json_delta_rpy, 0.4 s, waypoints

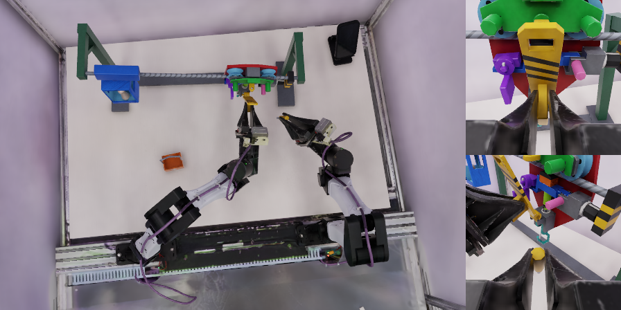R 348 -172 267, 67 70 26, 72 -69 1, 12. L 392 -69 280, 94 -13 32, -10 -99 -11, 10. Camera 40 21 1391, 19 -3 -98, -10 -99 1

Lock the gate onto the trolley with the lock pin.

{"right": {"position": {"x": -0.1, "y": 0.1, "z": -0.1}, "grip": 0.00}, "left": {"position": {"x": 2.9, "y": 1.6, "z": -8.9}, "rotation": {"roll": 2.3, "pitch": 1.8, "yaw": 1.8}, "grip": 0.00}}
